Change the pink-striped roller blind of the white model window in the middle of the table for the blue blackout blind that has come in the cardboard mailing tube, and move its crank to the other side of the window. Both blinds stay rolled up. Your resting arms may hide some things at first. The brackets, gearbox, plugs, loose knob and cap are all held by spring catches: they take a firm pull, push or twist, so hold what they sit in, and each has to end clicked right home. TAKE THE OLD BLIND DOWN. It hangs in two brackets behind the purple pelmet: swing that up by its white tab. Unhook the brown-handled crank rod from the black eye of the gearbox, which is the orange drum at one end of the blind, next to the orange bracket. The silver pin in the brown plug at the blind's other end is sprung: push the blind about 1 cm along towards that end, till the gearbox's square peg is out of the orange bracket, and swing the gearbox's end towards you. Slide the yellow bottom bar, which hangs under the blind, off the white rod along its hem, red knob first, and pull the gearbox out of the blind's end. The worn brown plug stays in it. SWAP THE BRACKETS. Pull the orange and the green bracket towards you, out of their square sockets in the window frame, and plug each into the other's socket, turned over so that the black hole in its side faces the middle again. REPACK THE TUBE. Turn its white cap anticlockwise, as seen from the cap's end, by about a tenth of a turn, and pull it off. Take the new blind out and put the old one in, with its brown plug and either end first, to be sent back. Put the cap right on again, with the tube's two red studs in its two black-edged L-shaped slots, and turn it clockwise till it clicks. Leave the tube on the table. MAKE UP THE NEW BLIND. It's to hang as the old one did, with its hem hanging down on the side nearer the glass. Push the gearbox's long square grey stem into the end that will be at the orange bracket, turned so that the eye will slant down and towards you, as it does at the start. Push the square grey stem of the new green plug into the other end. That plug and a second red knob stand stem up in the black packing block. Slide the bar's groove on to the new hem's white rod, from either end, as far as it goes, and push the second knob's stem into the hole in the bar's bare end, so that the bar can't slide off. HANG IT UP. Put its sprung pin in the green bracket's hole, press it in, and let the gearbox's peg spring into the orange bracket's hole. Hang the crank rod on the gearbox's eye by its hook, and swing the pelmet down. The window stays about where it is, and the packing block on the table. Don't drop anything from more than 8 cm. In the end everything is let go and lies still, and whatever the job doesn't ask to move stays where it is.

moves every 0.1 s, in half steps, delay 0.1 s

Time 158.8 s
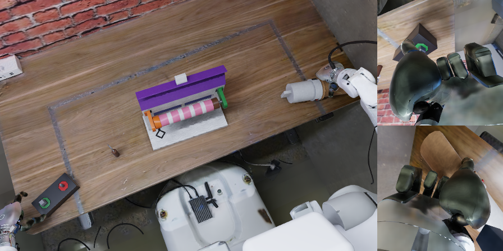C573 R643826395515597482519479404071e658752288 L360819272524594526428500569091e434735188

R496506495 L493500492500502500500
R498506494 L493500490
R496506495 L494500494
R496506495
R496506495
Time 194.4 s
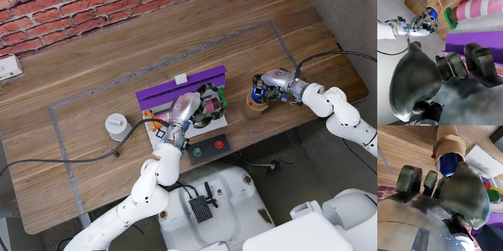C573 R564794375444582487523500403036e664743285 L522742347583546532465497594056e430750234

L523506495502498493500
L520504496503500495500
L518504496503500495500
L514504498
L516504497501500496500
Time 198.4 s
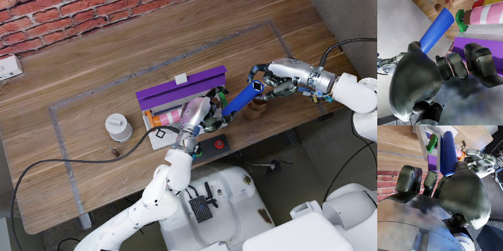C573 R548730352420554472536504407036e659749291 L530744346586538535464496593056e435757234

L525508505
L526506502
L521506508500498500500
L525508507
L518504503
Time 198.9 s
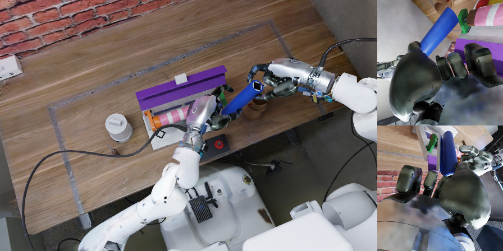C573 R548730352420554472536504407036e659749291 L535746349585539537462496592056e438760240

L513504502
L512504505
L516506505
L516504505499498498500
L516504505
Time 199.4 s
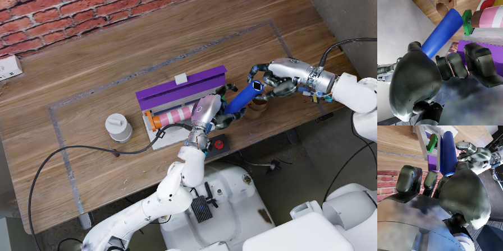C573 R548730352420554472536504407036e659749291 L538747350585538537462496592056e440762243

L513502502
L506502500498500501460
L502500499500500500460
L502498499500500500466
L502498499500500500466
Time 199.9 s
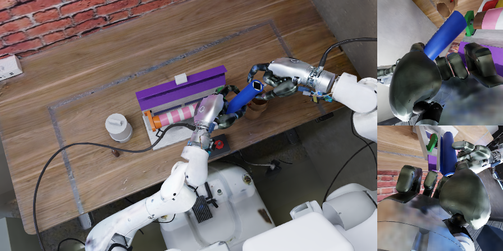C573 R548730352420554472535504407036e659749291 L539748350585538537461497592037e442763245

L502498499500500500466
hold
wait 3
R499500498500498500528
R499500498500498500528
R499500498500500500519
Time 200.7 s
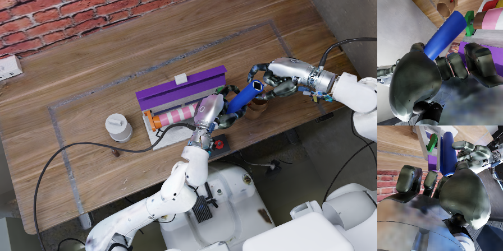C573 R548730352420554472536504407046e659749291 L540748350584539537461497592037e442763245

hold
hold
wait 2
R519488507
R536476514
R547468521
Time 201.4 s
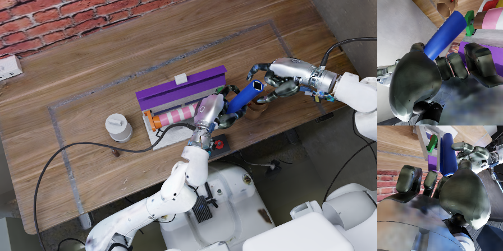C573 R550729352421554472536504407058e659749291 L540748350584539537461497592037e442763244

R547466521
R528478514 L472500486503498495490
R510490505 L447498471503496491490
L428508466503492489490
R490518501510500499500 L426508467503492491490
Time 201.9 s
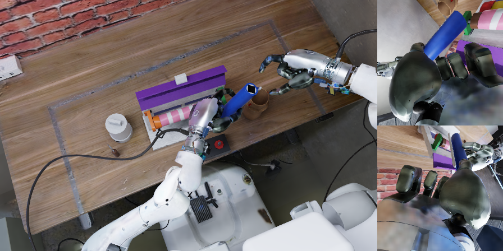C573 R557724355420554472535505407058e659749290 L534746347586533539460496592037e438761234

R478536505521500500500 L426514467502494493490
R471548501523498499500 L425514469505494494490
R462556500521498502500 L424518472503494497490
R454560500521498506500 L424526474502496499490
R451564499519496507500 L424524474504496501490
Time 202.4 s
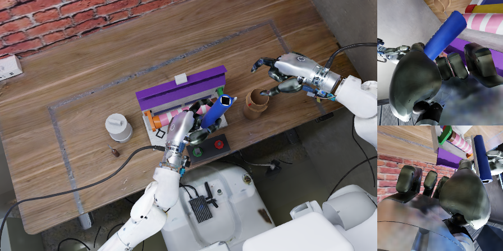C573 R551733358419557485534524409058e658756283 L518746338587524543457494590037e432750209

R446562496516498503500 L425530476
R442560495515502501500 L429534476501496502490e521486428
R437556493516502499500 L429530476503496503490e540520427
R457540489508498499500 L449522485
R456538487510498497500 L447524485500494500490
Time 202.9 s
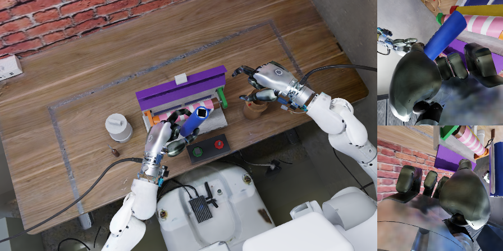C573 R539745360418557497532541414058e656760276 L502750332586523545456489589037e434741192

R448540496519504494500 L441524479504494501490
R434548485521504493500 L428532479503492501490e532512454
R434546479518504490500 L429536481502492499490
R436546476515504489500 L427536481501490497490
R436540476517504488500 L429538481501490497490
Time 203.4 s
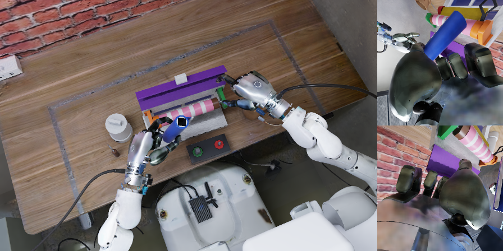C573 R526754360423562513530554421058e655759283 L487755328584521550452485586037e440743182

R437540474515506487500 L433540480501488496490
R437540468512508486500 L434544479500488494490
R437538466511508488500 L434544479499488492490
R438542465508510487500 L435548481499486490490
R443544466508512485500 L440550482498484488490
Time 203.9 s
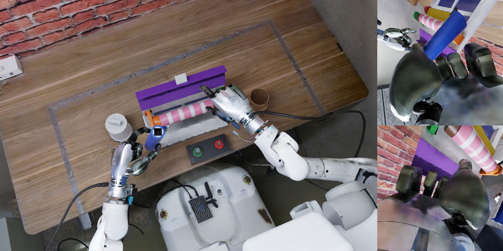C573 R514761356433567532529563428058e640769293 L471764323580516558444486581037e446746177

R445542465508512487500 L441552481498484486490
R447542466508512485500 L443552480498484486490
R452542467505514484500 L443554480497484484490
R457536470506514486500 L450548482497486484490
R469526476504508492500 L467534489497490490490
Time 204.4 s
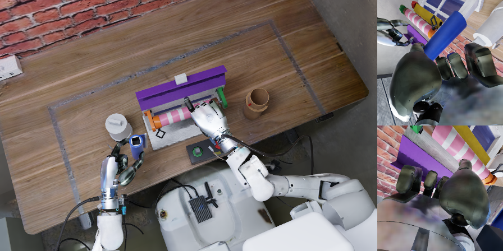C573 R501769349449571549527567431058e616783284 L456776318572506569431496572037e452751174

R474526479502508493500 L474526491500492494490e516518499
R480520483502510493500 L474524491502494493490e517520501
R477522482500508494500 L476528491500494494490
R483520486502506493500 L479522494498494494490
R486516488503506495500 L484518495499496496490
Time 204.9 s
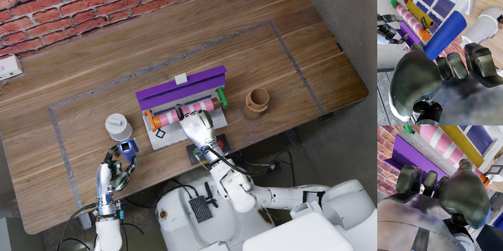C573 R497772346455571554525568431058e605786277 L450781316569502573427499569037e455754174

R488514489501504496500 L486516496499496496490
R490514488499504496500 L489514497
R491512492 L491514497501498497490
R491512490501504497500 L490514495501498497490
R493510492 L490514495499498496490
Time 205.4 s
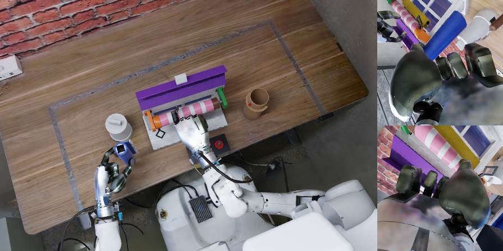C573 R494774344459572557524568431058e600787274 L447784315567500574426500567037e456756175

R493510492 L493508498
R497506497 L497504499
R500502500
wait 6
R494512508499502498500
R488522516
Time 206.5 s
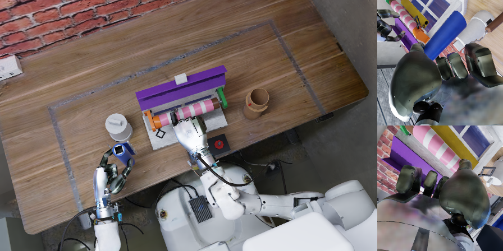C573 R493776343461572557524568431058e599787272 L446785314566500575425502566037e456756175

R487524519497500499500
R491518518
R493512517
R495506510
R497506509
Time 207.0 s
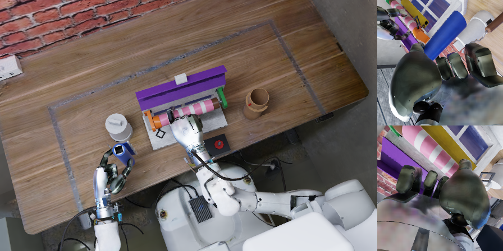C573 R491781347462573557525567430058e597787274 L446785314566500575425502566037e456756175

R495506510498502501500
R495510510
R495510510
R495510510
R496502508499500498460
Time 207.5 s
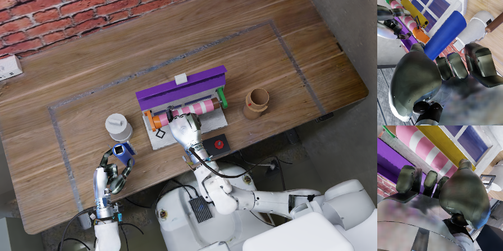C573 R490783349462574556524566429058e596787274 L446786314566500575425502566037e456756175

R497498505499500498460
R501498502500500500468
R500500500500500500469
R500500500500500500469
hold
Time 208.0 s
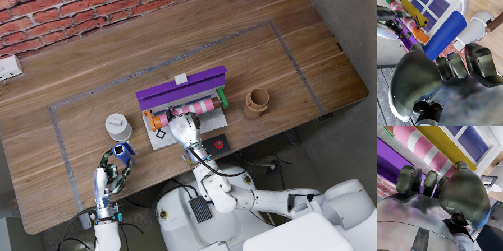C573 R490784349463574556525566429035e596787275 L446786314566500575425502566037e456756175

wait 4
R508500504
R513500506
R519500507
R519498508
R518496496501492502490
R514496483501484502490
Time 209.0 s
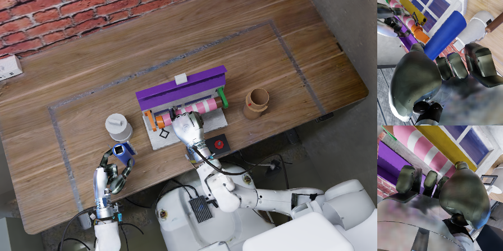C573 R493784349461574554526566429035e601787276 L446786314566500575425502566037e456756175

R513494475502480499490
R510492472503480501490
R502492472501482502490
R493492471501484502490
R482492470503490501490
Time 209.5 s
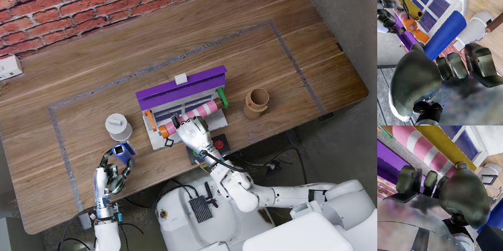C573 R494784342453574547538566435035e612785279 L446786314566500575425502566037e456756175

R474494471503494501490
R485470467
R501448464
R508434466505496494490
R509440468508492487490
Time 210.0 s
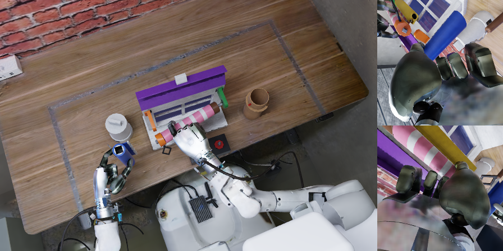C573 R492779335453575547541566437035e611785278 L446786314566500575425502566037e456756175

R512452484514488479490
R511466494517486474490
R516476503518486471490
R521478508518486471490
R531484511520490471490
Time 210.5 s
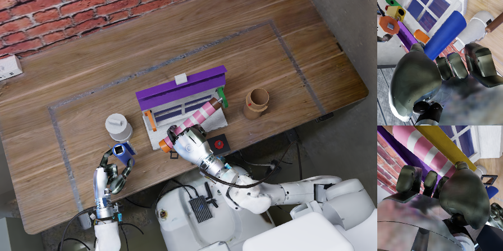C573 R495772332465579551563560450035e614783286 L446786314566500575425502566037e456756175

R535486512523492472490
R543494509523494472490
R552498511523496472490e541484510
R556498510521500474490e540488494 L531498505501498502490
R556502510519504479490 L559494508503496501490
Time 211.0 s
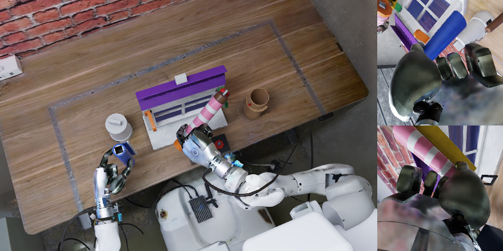C573 R506772334483575564580548464035e622779293 L447786315566500575425501566037e457757174

R551502509517504482490 L572490509504496499490
R553506508515504482490 L571494511499496496490
R556506510517506482490e541490476 L573498512494498495490
R556506510517508482490e538492467 L573498510492500494490
R554508512514508483490 L571500513492500494490
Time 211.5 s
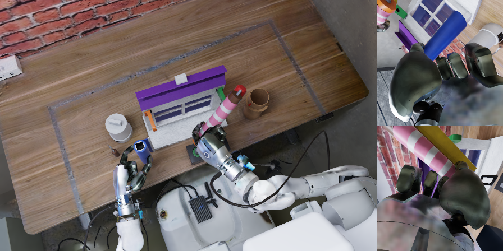C573 R520774337499566575586538467035e632775291 L464785317564502577423503564037e463758171

R555504516515508481490 L572502515492500496490
R554502518517508482490 L572502515494500495490
R548502520515506482490e531488478 L570502515497502497490
R545504521515506481490e527490473 L571502519
R545502523515506481490 L567502519
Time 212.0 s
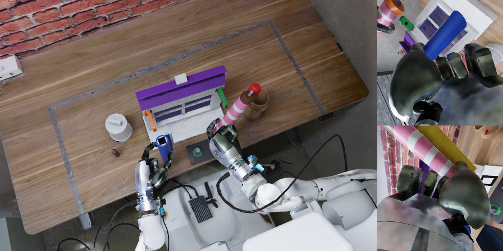C573 R533776341515554583590528466035e640772288 L482788321565505576424509564037e467761171

R540500525515506481490 L569504520504502499490
R538500526517506480490e516490491 L570508522506502500490
R534500527517506480490e514492485 L566510521508500499490
R531504526513504481490 L563512520508500499490
R524500524514504483490 L556510518507500502490
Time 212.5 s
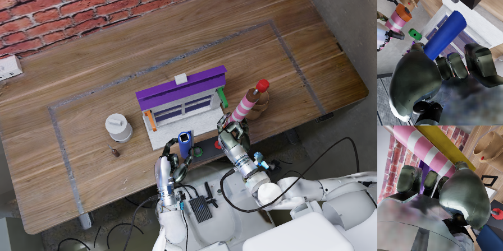C573 R542777347527539588592516465035e644769285 L499790325565503576424505565037e473768175

R519496521512502486490e506498492 L545508517506500500490
R514498517509502489490e504500486 L536504514
R513498515508504491490 L529504512504500501490
R507498508505502496490 L515500508
R507496510506502494490 L503498503
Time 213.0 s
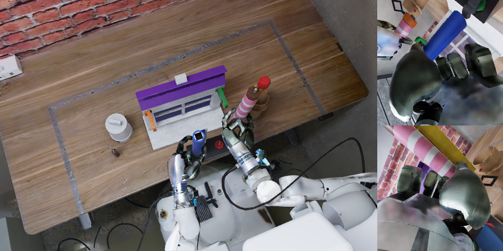C573 R546777351532529590593508464035e646768284 L509793328566500575425502566037e479773180

R511496515510502491490 L497496503
R511498515510502491490e504500492 L497496503
R511498513508502491490e503500491 L499496503
R512500513506502492490 L499496503
R511496513508502491490 L499496503
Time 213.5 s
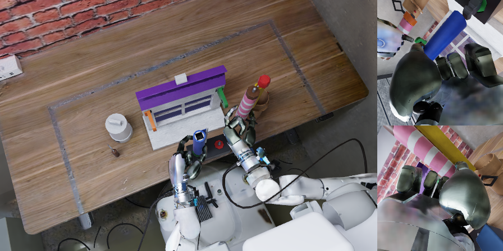C573 R548778353535521591593503464035e646768284 L509793328566500575425502566037e479773180

R508496512508502493490
R504496507
R501496502
R500496500
R501496502
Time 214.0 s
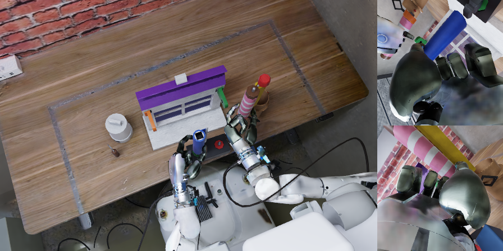C573 R550778355537517592593501463035e647767284 L509792328566500576424502566037e479773180

R501496502
R501496502
hold
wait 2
L500508500501498502490
L499514498
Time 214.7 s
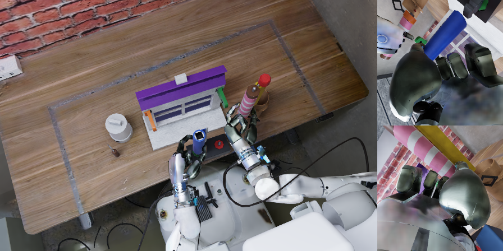C573 R550777355537516592593501463035e647767284 L509792328565500576424501565037e479774180

L499520498
L500522500
L500516500
L500514500
L500516500
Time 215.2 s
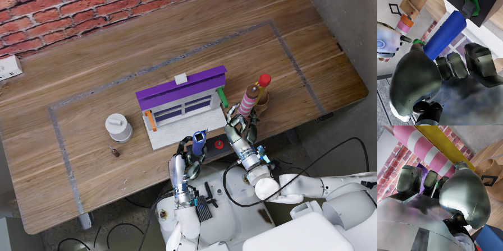C573 R550777355537516592593501463035e647767284 L509796328565500576424501565037e480774181

L500514500
L500516500
L500518500
L502516499
L502516499
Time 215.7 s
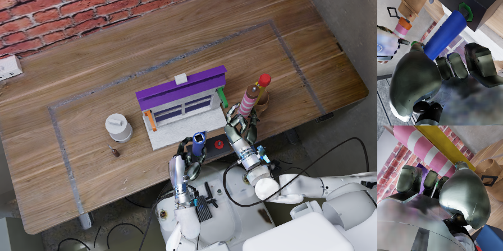C573 R550777355537516592593501463035e647767284 L509800328565500576424501565037e480775183

L500518500
L500516500
L501518497
L501522497
L501518497
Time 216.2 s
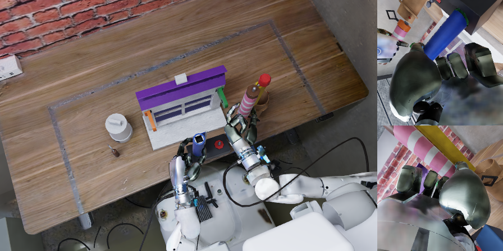C573 R550777355537516592593501463035e647767284 L509802328565499576424500565037e480776184

L501520497
L501526496
L501526497
L503532495494498502490
L503538495492498502490
